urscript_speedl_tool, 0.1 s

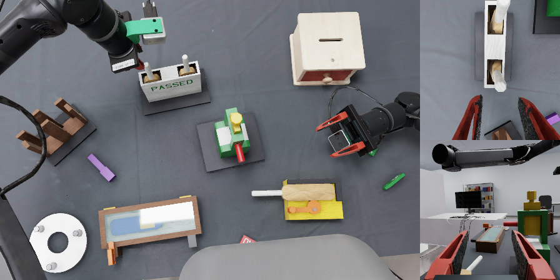R 252 745 167, -89 -25 -39, -41 4 91, 56. L -146 685 323, 24 97 4, 20 0 -98, 31. Camera 921, 0 98 22, 100 0 0

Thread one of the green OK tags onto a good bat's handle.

speedl(in_tool([-0.109, -0.105, -0.087, 0.01, -1.20, -1.28]), a=5) # right
rq_move(108) # right
speedl(in_tool([0.000, 0.000, 0.000, 0.00, 0.00, 0.00]), a=5) # left
rq_move(172) # left
